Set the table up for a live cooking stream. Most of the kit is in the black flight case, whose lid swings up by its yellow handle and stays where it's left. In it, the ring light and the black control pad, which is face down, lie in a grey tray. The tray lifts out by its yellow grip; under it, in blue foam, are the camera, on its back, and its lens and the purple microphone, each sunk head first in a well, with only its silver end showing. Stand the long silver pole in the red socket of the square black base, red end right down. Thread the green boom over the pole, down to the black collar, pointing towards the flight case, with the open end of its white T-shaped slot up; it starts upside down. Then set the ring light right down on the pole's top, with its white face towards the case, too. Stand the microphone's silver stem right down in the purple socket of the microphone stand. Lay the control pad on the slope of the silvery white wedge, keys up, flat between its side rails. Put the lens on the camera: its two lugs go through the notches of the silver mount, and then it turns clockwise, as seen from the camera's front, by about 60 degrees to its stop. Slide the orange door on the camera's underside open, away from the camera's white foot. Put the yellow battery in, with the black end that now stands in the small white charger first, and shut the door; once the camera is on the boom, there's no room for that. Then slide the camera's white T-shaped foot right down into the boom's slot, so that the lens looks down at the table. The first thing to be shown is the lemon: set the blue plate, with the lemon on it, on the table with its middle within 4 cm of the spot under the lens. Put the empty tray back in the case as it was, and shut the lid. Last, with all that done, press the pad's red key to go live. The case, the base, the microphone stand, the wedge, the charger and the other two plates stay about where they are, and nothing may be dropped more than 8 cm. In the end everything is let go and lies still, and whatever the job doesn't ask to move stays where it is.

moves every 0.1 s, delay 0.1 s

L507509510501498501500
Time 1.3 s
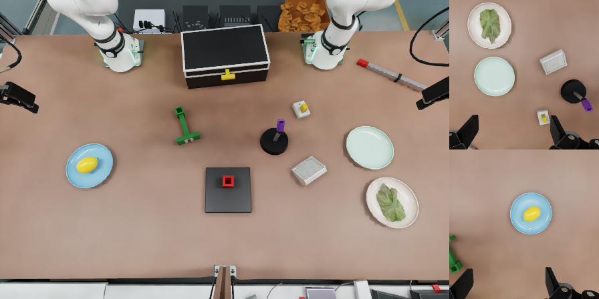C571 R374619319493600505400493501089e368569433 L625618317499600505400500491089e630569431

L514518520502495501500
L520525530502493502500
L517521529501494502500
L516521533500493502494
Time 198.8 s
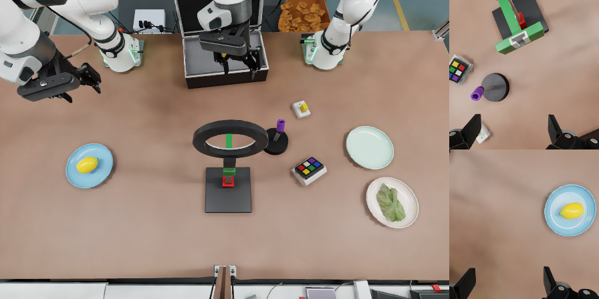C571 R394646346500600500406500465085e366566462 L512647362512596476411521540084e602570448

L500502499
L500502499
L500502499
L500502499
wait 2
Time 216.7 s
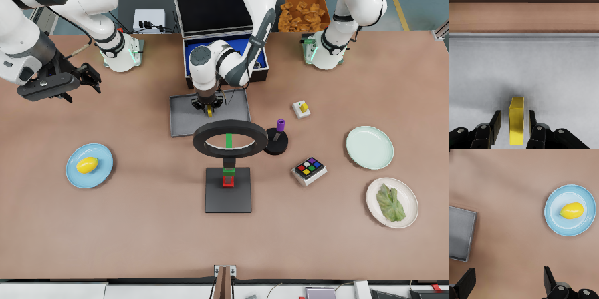C571 R394646346500600500406500465085e366566462 L481730379500600500600500510042e564601439

L504502501
L503502502
L503502502
L503502502
L503502501
L503501501
L502500501
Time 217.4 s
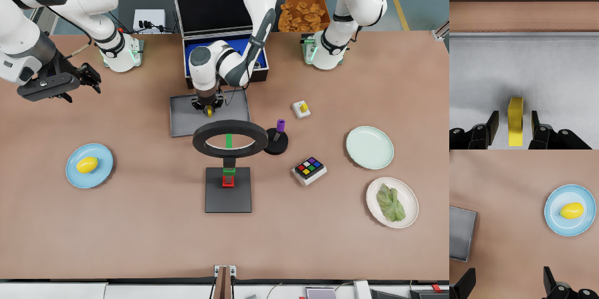C571 R394646346500600500406500465085e366566462 L481731379500600500600500509045e564602439

hold
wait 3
R510498511500492500500 L501485501
R520495522500484500500 L501471501
R520495523499484500500 L501470501
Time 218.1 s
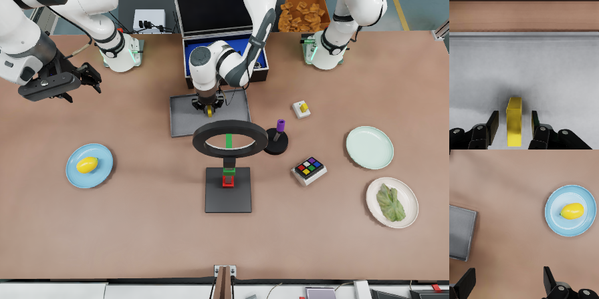C571 R395646346500600501408500462085e366566462 L481730379501600500600499509045e564601439

R523493531499481500500 L501460501
R524492537499479499500 L502455502
R517495534499482499500 L502464502
R519496537499481498500 L502475503
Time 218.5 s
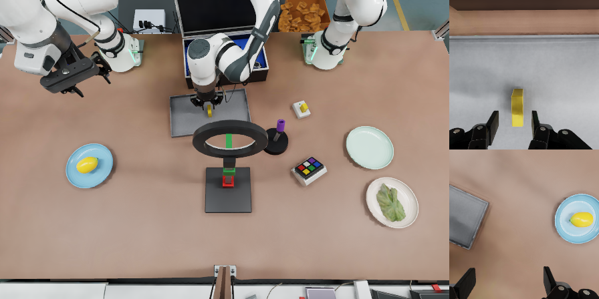C571 R404643353498600501418499443085e365566465 L481719378500600501600500509045e567597439

R522496540499478498500 L502488504
R518498535499482498500 L502496504
R521498538499481498500 L502499504
R523498540500478497500 L502498503
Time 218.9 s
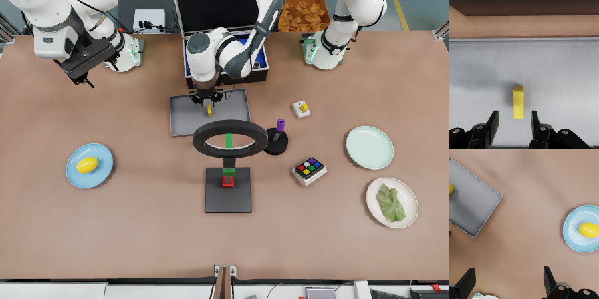C571 R410642360498600500428498430085e364567470 L481716378500600501600500509045e569595440

R518499534500482497500 L502498502
R521498537500481497500 L501498501
R523498539500479497500 L501498501
R518499534500482498500
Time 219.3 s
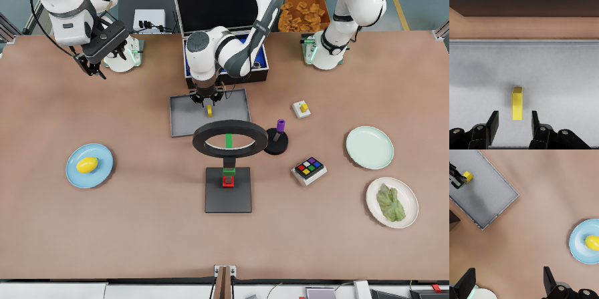C571 R417640368498600500443499418085e362568473 L481716379501600500600499510045e568595441

R520499537500481498500
R522499539500478497500
R517501533500482497500
R519502536500481497500
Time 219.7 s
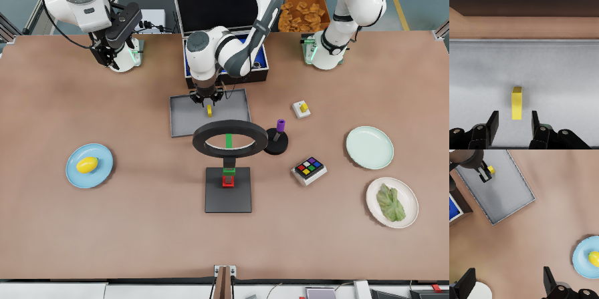C571 R424639376498600500461499408085e360568476 L482716379501600500600499510045e568595441

R521503539500479498500
R517504533500482498500
R519505536500481498489
R521507538501478497489
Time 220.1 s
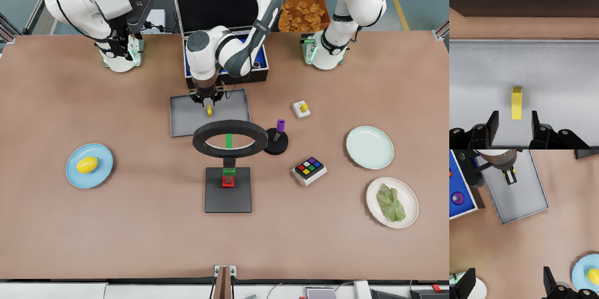C571 R431638384497600499479499402084e358569478 L482716379501600500600499510045e569594441

R515507532501482497490
R517509534501481497488
R519511537500479497488
R516510531500482497489
